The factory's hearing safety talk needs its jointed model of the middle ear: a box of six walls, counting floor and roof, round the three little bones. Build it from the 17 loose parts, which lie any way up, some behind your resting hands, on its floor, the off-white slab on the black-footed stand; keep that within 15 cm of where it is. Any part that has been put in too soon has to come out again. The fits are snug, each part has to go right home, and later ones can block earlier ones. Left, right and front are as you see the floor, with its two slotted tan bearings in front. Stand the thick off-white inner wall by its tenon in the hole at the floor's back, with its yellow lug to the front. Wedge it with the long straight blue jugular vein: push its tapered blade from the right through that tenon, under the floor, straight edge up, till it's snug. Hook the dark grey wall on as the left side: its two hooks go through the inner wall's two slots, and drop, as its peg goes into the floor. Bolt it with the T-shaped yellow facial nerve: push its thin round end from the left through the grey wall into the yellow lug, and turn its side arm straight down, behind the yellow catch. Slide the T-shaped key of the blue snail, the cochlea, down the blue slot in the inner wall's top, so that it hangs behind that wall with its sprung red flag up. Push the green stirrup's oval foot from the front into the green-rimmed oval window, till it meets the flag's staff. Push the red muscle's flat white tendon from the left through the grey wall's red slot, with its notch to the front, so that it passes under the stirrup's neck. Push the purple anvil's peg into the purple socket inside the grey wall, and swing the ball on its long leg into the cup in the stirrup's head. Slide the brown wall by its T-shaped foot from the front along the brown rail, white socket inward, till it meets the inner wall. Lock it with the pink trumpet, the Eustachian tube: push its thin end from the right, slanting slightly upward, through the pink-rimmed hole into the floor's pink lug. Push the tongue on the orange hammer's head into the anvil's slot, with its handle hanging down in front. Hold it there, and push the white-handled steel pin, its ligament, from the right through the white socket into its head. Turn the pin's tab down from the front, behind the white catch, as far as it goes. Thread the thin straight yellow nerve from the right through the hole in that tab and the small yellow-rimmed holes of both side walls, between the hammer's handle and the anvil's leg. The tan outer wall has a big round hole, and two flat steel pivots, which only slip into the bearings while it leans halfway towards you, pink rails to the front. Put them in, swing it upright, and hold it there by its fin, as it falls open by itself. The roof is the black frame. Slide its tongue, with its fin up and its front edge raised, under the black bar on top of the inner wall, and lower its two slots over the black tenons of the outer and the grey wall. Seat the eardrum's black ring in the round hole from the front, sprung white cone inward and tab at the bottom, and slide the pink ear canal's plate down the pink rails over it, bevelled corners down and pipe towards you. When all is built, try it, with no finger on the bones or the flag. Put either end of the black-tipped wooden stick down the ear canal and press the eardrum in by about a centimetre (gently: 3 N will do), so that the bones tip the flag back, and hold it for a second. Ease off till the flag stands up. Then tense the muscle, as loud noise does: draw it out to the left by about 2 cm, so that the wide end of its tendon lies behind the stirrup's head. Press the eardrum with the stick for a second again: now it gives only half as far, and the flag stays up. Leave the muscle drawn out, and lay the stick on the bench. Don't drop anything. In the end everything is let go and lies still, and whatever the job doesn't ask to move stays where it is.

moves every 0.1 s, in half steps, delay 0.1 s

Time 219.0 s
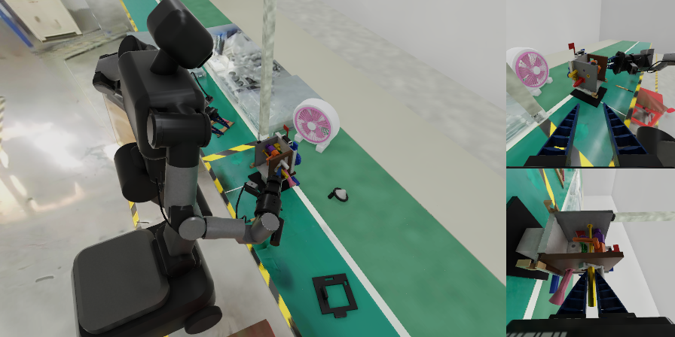C546 R530731474525500597501400499013e454703394 L475721519584528454453498412043e356674547

hold
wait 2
R499500502502500501519 L485510519500486504509
R499500502502500501519 L471522538498470511509
R493502477500500500515 L450534561495452518505
R489502453 L437540576495442523500
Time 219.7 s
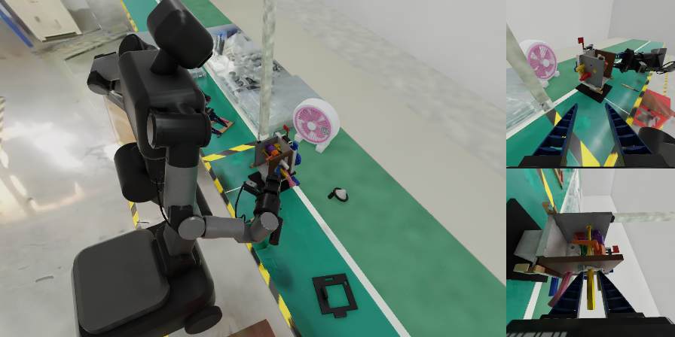C546 R529731474524499597501400498029e453703394 L471725524589532467467494406051e351670541

R488504426497502505500 L429544583496438526500
R486504418498502511500 L429544583496436526500
R488500429495500530511 L429544578494436525500
R491496442495500549511 L428544573492438523500
R496488443494500555506 L428544573492440523500
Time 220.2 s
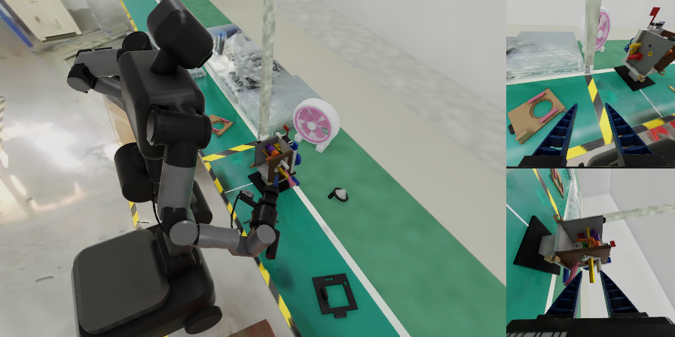C546 R525731459524503597518402499036e451698385 L453736547584551517525490404052e343659528

R496488438493498560500 L431544572492440523500
R504482438493498560500 L433544571494440525500
R508480439493498560500 L436542571493440522500
R510480447491500558500 L449542569495446518500
R512480455490500560500 L461544570497452517500
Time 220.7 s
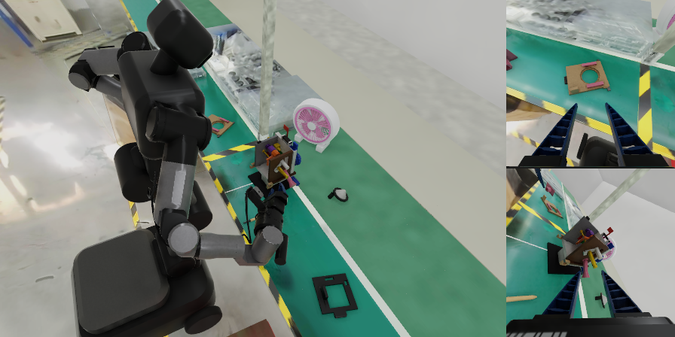C546 R525726446516519597568427503040e454685370 L434748567551568553574496433052e345661533

R509484468490500560500 L492544554497474508500
R503488476490500560500e545450470 L522540544500494500500
R501494479491502558500 L517524525
R502496482492502557500 L510506511
R501500484493502548500e554446482 L502500504
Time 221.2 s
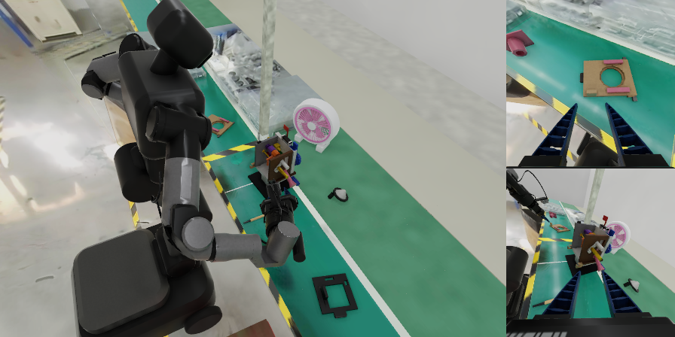C546 R526723439503531595597476505040e465673361 L433757577538572559584500446052e350672536

R501500487494502536500e561430482
R499506490494502520500
R502506494496500507500
R504500498
R507498497
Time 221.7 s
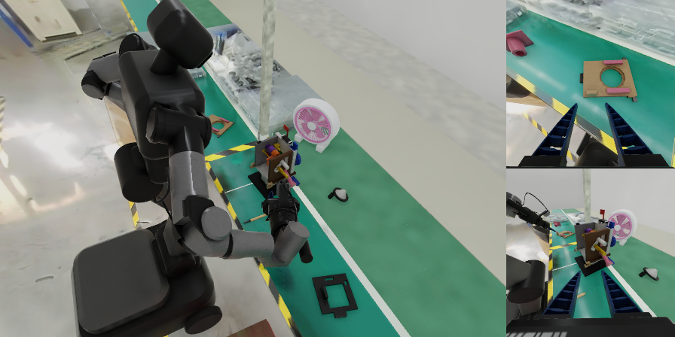C546 R525723437497533594600499504040e474663359 L433757578538572559584500446052e350672536

R504498498
R504498498
R506498499
R506498499
R504498498
R505498496
R507498497
R504498498
R504498498
R504498498
R507498497
R507498497
R507498497
R506498499
R504498498
R504498498
R504498498
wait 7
L508510510
L515522521
L518524523502500501500
L517524522
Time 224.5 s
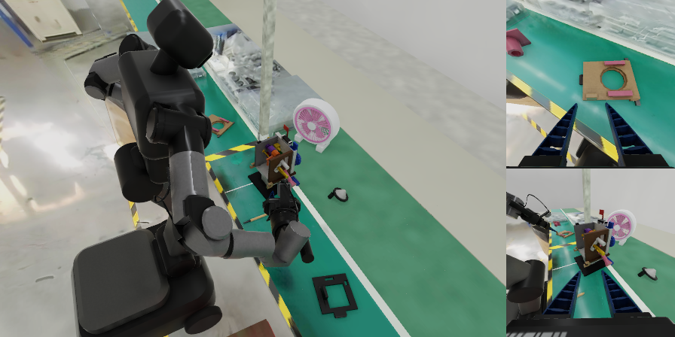C546 R526723437497533594600499504040e474663359 L435759580538572559584500446052e352674538

L514524519
L514526516
L514526516
L514526516
L508516505498500499460
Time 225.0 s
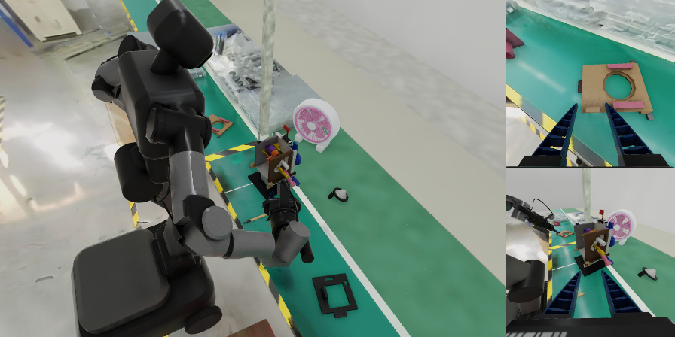C546 R526723437497533594600499504040e474663358 L438765586537571559584501446052e356679541

L504506498498500499460
L499504494499500502461
L499504494499500502477
L499502494499500502476
L499502494499500502476
